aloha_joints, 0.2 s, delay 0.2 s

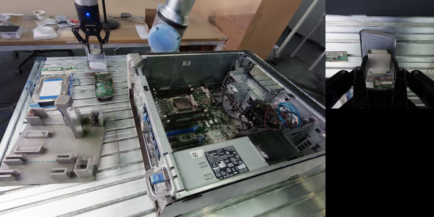R joints -24 -106 145 -130 -90 -114, 317 4 71, 0 -1 -100, -100 -1 0, 44. Camera 267 689 418, -28 -63 -72, -95 28 12
[-0.420, -1.843, 2.531, -2.271, -1.572, -1.991, 0.50]

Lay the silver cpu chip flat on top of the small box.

[-0.420, -1.799, 2.556, -2.339, -1.572, -1.983, 0.66]
